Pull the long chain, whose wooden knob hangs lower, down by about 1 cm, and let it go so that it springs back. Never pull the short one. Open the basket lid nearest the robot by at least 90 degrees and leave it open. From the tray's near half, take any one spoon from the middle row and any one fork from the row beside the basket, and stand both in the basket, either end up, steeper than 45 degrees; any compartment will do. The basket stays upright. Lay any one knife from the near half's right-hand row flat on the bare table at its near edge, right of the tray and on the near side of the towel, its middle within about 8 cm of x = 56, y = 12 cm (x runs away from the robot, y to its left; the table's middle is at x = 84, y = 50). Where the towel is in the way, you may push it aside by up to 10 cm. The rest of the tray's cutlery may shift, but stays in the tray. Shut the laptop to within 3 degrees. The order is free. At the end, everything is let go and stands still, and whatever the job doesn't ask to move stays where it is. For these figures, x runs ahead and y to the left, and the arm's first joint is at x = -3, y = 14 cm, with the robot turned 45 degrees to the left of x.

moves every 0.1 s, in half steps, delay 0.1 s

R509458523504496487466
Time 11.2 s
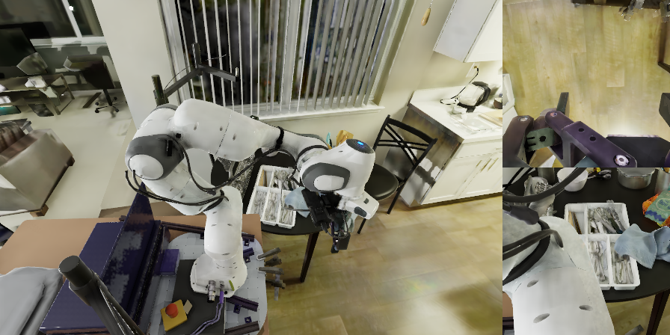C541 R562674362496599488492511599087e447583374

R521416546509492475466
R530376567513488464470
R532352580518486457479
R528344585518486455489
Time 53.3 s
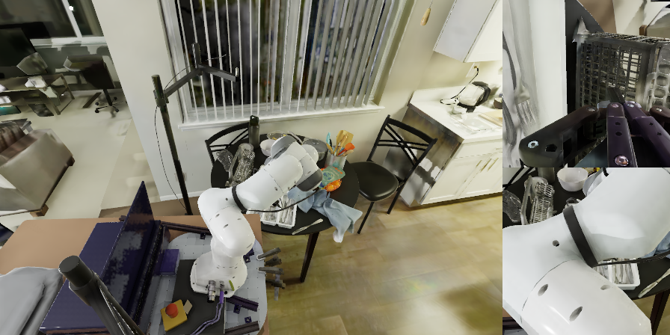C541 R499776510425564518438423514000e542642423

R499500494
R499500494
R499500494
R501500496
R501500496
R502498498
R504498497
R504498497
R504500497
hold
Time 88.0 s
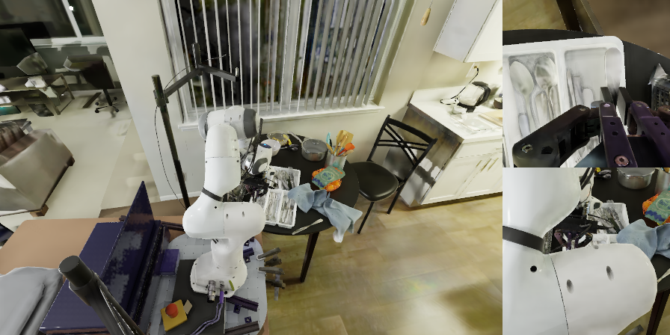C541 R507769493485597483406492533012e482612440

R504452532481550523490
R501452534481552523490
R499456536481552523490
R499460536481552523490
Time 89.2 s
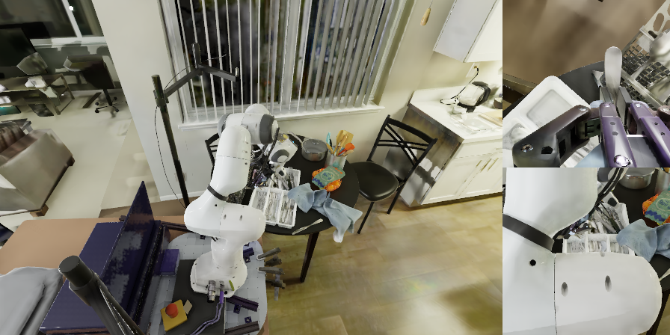C541 R502753503437577486459484590012e498616441

R505462534477550523490
R505462534477550523490
R504460532475550526490
R504460532475550526490e542502486
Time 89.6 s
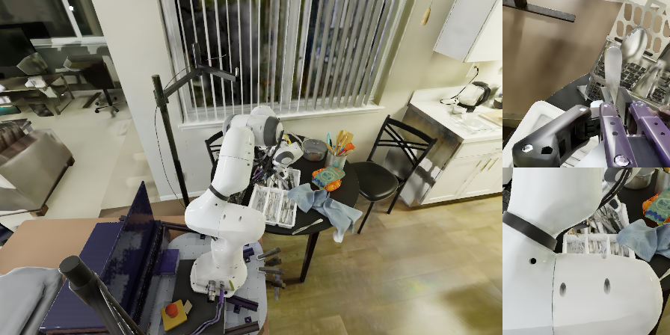C541 R501748507426567495483489598012e503618440

R504460532475550526490
R507468523480536519490
R510476513488522512490
R509484505491512505490
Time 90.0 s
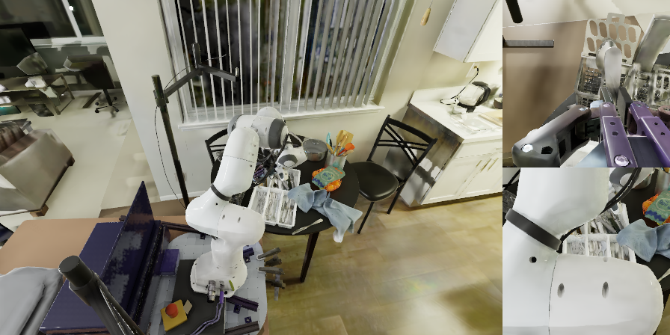C541 R500744511419559505504497600012e507618439

R506488503492508503490
R506488501494506503490
R510490501494506501490
R510490501496504501490
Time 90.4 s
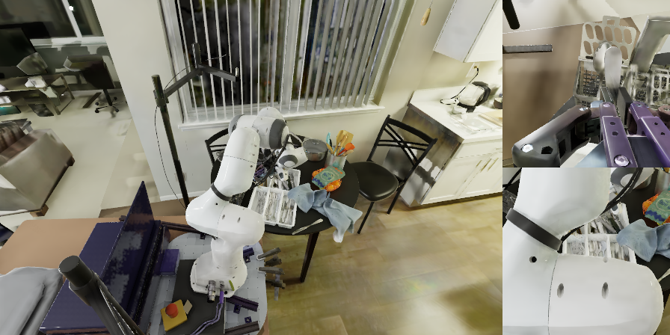C541 R500744511419558506507499600012e507618439

R508490501
R506490501
R502492502
R500494500
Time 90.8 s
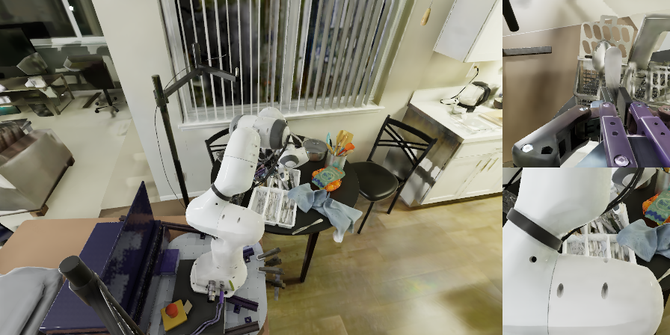C541 R501743511418557507509500600012e508618438

R498496498
hold
R499500496
R501502496
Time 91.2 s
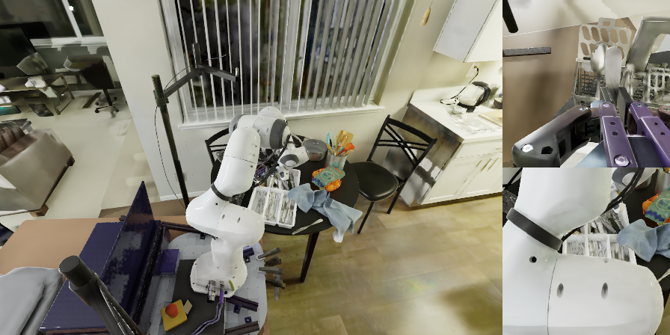C541 R501742512418557507509500600012e508618438

R501502494
R501502494
R501502494
R501502494
R501502494
R501502496
R501502496
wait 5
R477490509502504516490
R454482517504508532490
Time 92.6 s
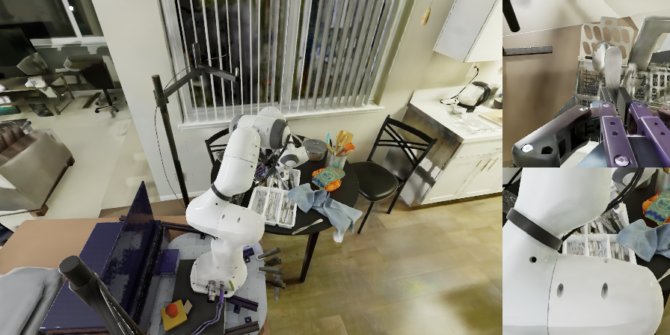C541 R501743511418557507508500600012e508618438

R435476527506512546490
R426478537509518551490
R427482543512520555490
R428482547512520555490
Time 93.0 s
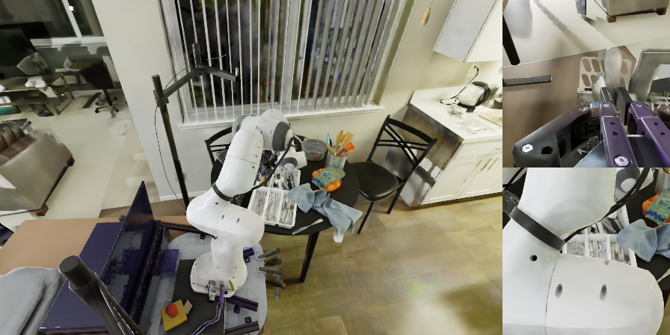C541 R492738512409541510512502599012e511620438

R426486549514518555490
R426488551513518553490
R434520548511514537490
R442552545509510523490
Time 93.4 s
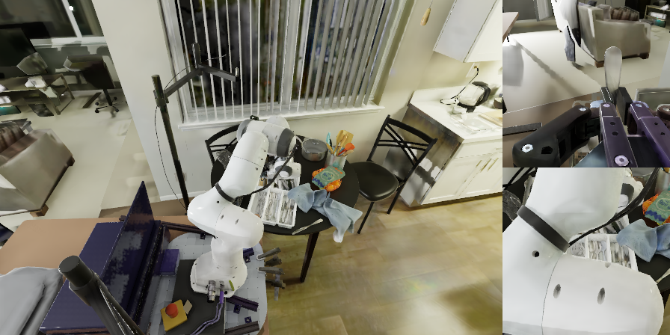C541 R480735515403518518518503598012e515626439

R461554540508508513490
R481572537507506507490
R499588533506506503490
R506592531506506501490e519594518
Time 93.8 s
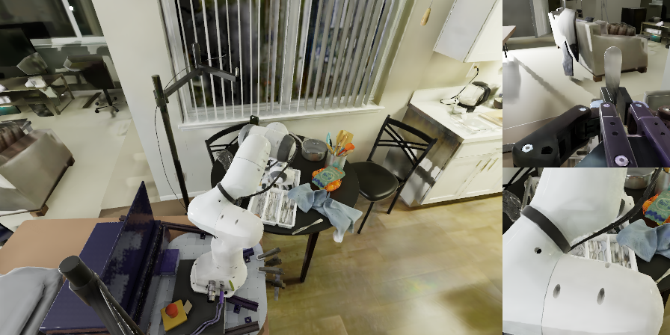C541 R474740517402511519519503598012e516634442

R508606529506506501490e518606516
R508614527506506501490
R509606523506504501490
R507594521506504501490
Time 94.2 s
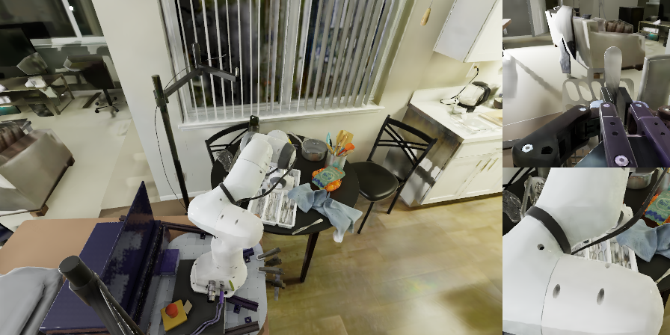C541 R474752518403510520521503598012e517643444

R507582521506504501490
R505558522506502501490
R505540520506502499490
R503528518
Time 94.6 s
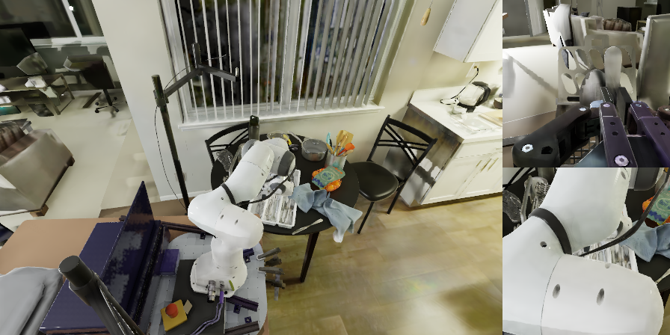C541 R475761518403510521522503598012e518652445

R502520516
R502518514504502499514
R500520512504502499512
R499520508504502499511
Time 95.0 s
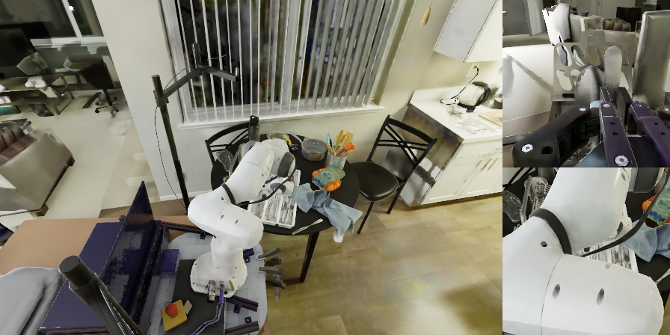C541 R475762519403510522522502598016e518654445

R499518506
R501512504
R498506502
R496502501
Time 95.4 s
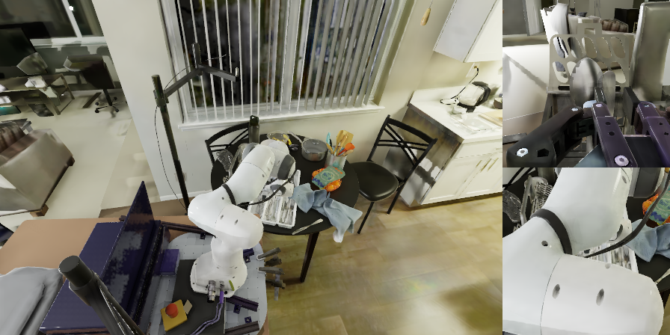C541 R476764520403509523523500597023e519656444

R494500501
R496498499
R496498499
hold
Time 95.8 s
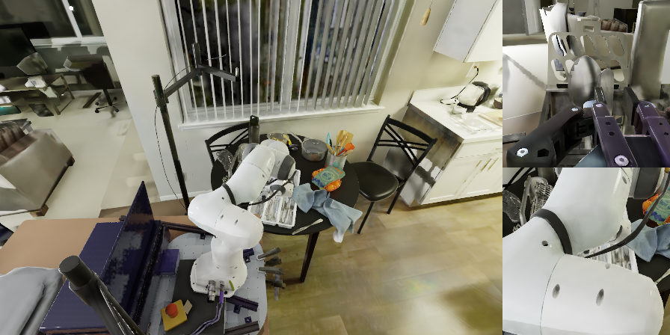C541 R476764521403509523523500597023e519657444

R527492490
R556486484
R580480479
R580478479
R576468479
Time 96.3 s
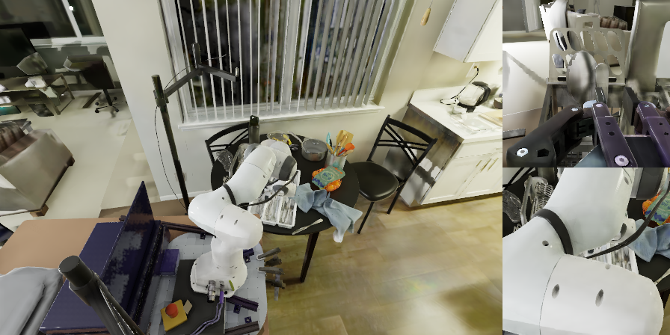C541 R481764520403511523523499597023e521657443

R564464481
R552462483497496505500
R544462484496496503500
R538464485494496503500
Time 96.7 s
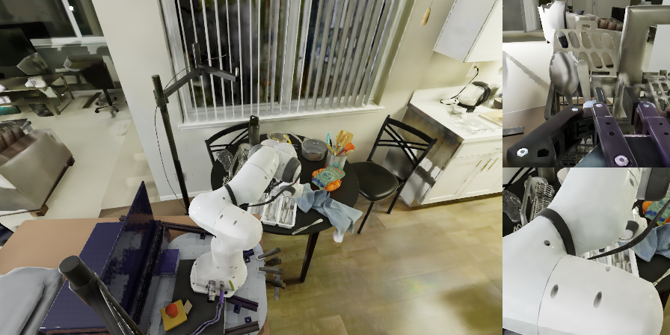C541 R490762518403510524524498597023e524656441

R534468485494496503500
R530470486494498503500
R528470486494498503500
R528470486495498505500
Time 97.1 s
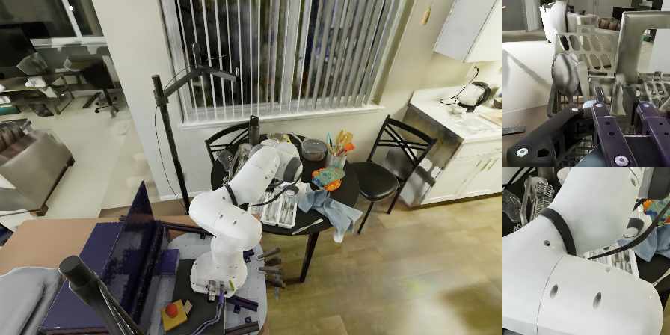C541 R493760517403510523523498597023e525656441

R530470484495498505500e514486488
R526472486494498503500
R521474489494498503500
R515474492495498505500
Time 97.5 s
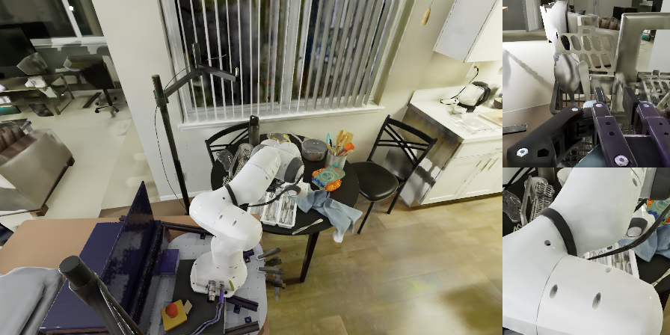C541 R496760516403511523523498597023e526655440

R509474493495498505500
R507476493497498505500
R509476493497498505500
R509480495
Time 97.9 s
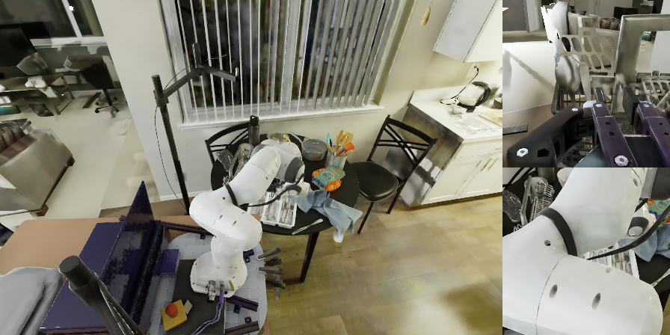C541 R496759516403510522522499597023e527655440

R507486495
R505492495
hold
R497502496
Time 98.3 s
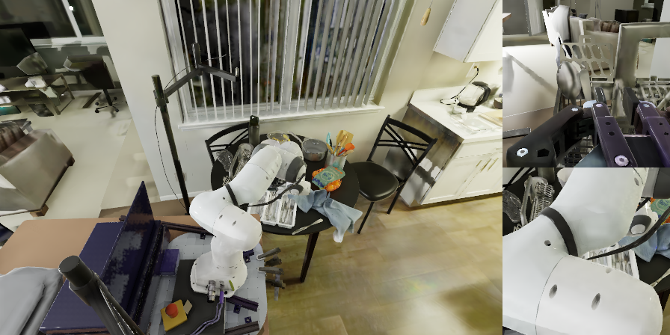C541 R497756516403509522522500598023e527654439

R496502499
R496502499
R496502499
R496502499
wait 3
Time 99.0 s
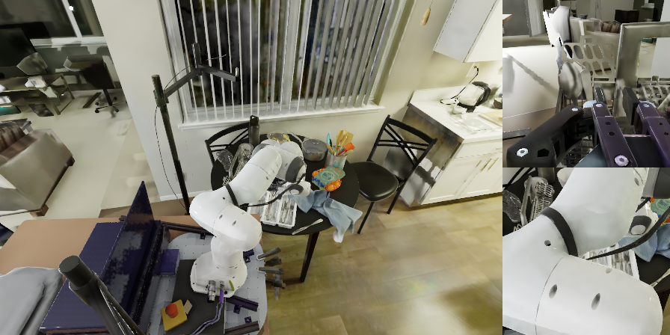C541 R497756515403509522522500598023e527654439

hold
R507468481499488510476
R517436461499478522476
R528410443498468531480
R540400440499464535489
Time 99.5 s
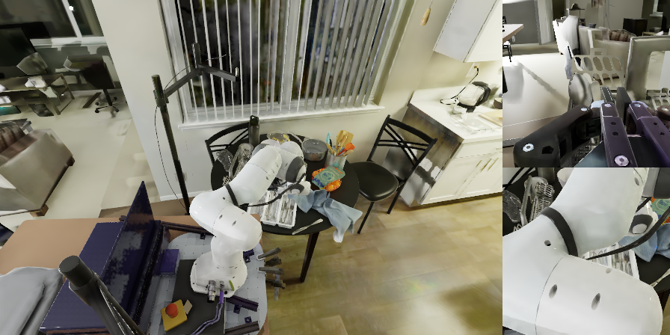C541 R496751511401503515515501599006e528654439

R546400439497462537500
R546406439497462539500
R542412440497462539500
R540414442500462540500
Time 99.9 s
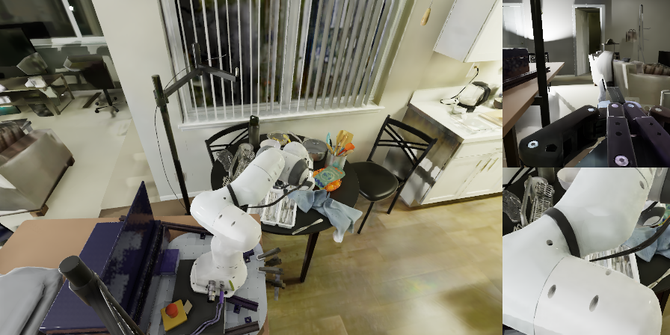C541 R501732501401484496495504600000e531656436

R540416442500462540500
R542414442501460538500
R535448459502472526500
R527480478502484516500
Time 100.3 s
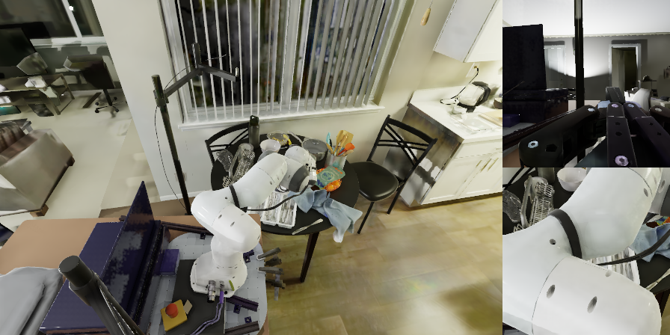C541 R505717492409465478475503597000e532662435

R521502493503494508500
R518510497
R516512500
R516512500
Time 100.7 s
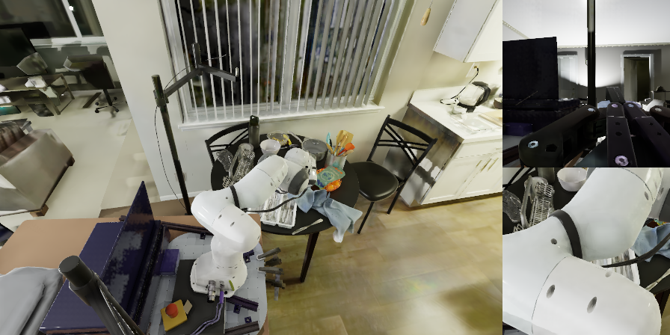C541 R506714490412461473471501596000e532665435

R514510502
R512508502
R507502505
R503498504
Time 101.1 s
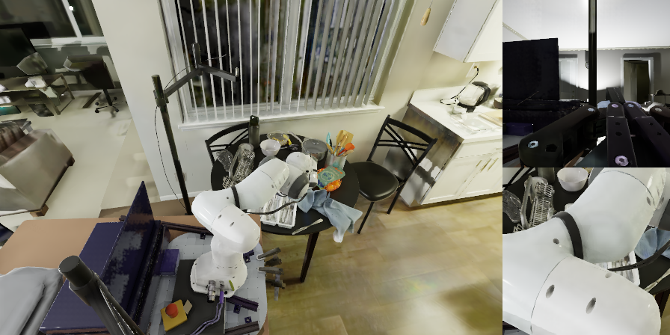C541 R507716489412460474471500596000e533668434

R499496504
R496496503
R496498501
R496500499
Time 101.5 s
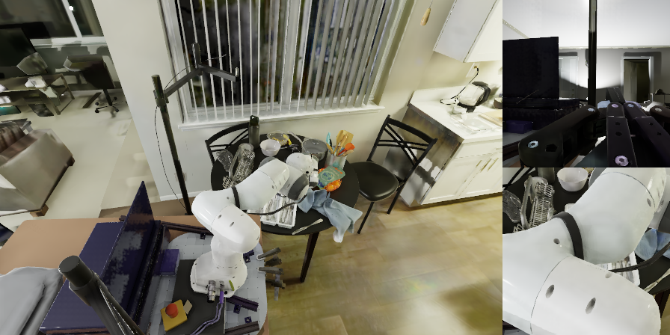C541 R508715490412461473471499596000e533669434

R496500499
R496500499
R496500499
R496500499
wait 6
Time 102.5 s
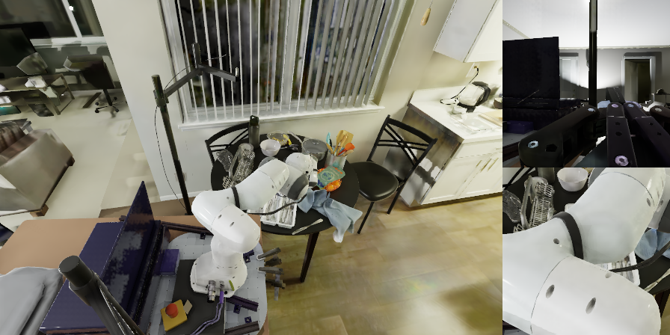C541 R508716490412461473470500596000e533669434

hold
R500496502
R500496502
hold
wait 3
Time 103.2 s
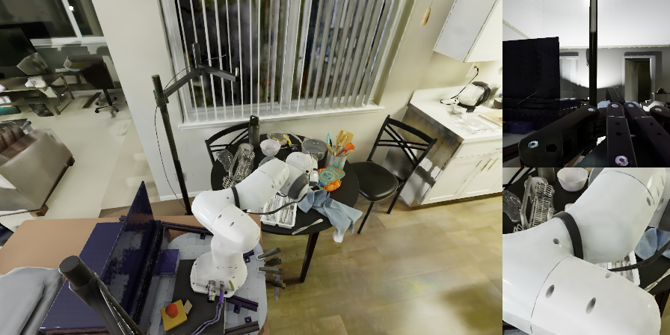C541 R508715490412461473470500595000e533668434

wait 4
R498502502e500500500
R492502503500502502500e502498500
R482502503503504506500e504498497
R470500504506506511500e505496495
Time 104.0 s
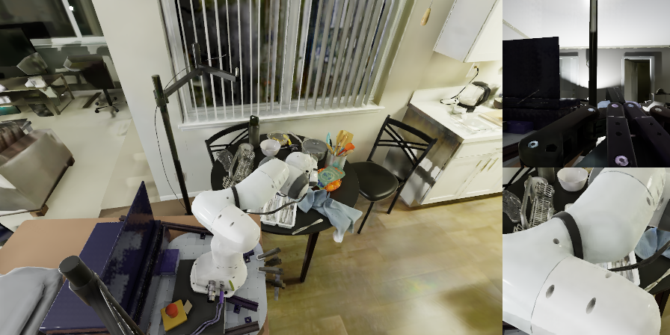C541 R508715490412461473471500596000e533668434

R458494504508508517500e511494492
R448484501511508523500e514492488
R437474499514508526500e522488483
R429460498516508530500e525484478
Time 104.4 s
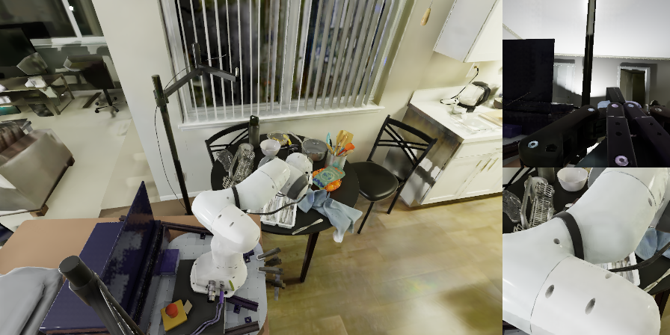C541 R500716491415455474474493596000e533668434

R417444496521508533500e529480476
R408426493527508535500e533476473
R397404488533508536500e536470469
R393380483539506535500e539466464
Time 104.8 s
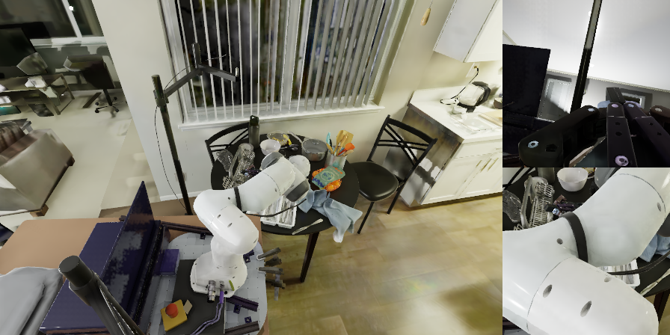C541 R487709491422445471479479596000e535666432

R389356473545504534500e543460460
R391334459551504533500e544454455
R393316442557502532500e548448451
R398304421565502529500e551444444
